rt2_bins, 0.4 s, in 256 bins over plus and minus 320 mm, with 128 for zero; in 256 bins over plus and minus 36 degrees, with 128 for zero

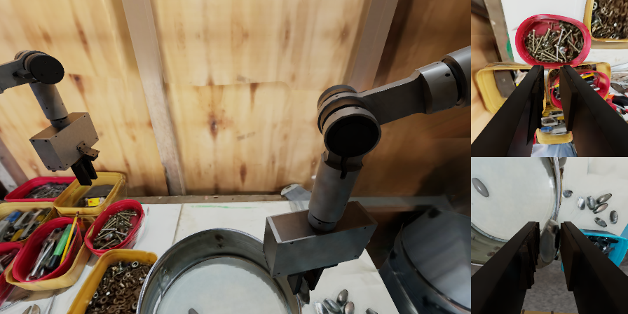R 455 -111 233, 1 1 -100, 21 -98 0, 20. L 727 412 245, 0 0 -100, -100 4 0, 16. Base. Camera 253 2 637, 82 1 -57, 0 -100 -1

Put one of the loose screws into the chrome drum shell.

0 128 128 128 128 128 128 255 126 127 111 131 126 168 200 128 128 128
